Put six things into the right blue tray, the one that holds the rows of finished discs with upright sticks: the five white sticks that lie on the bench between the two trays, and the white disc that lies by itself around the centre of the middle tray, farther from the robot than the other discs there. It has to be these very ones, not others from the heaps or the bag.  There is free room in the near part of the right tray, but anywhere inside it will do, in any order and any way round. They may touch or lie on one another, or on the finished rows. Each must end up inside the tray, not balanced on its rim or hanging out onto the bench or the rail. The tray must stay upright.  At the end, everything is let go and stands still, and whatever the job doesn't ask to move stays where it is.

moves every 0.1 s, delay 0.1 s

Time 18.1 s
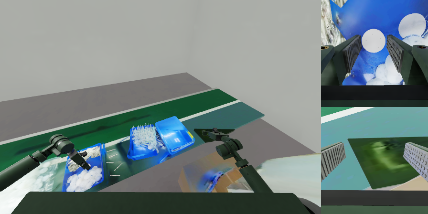C539 R603687391499566575600503498086e611643251 L364708325500600500583500444040e341618254 E500539

L500500500500500500487
L500500500500500500487
L500500500500500500494
L500500500500500500494
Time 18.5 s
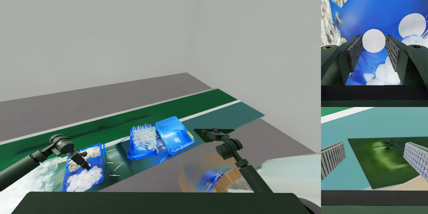C539 R603687391499566575600503498086e611643251 L364708325500600500583500444036e341618254 E500539

L502495501500500500494
L504489502500500500504
L504487502
L504487502
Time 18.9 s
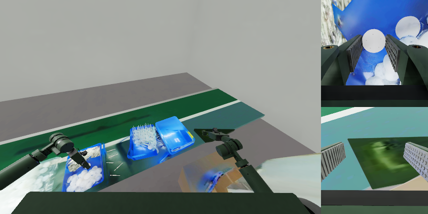C539 R603687391499566575600503498086e611643251 L366704326500600500583500444036e341617255 E500539

L504488503
L504488503
L504488502
L502494501
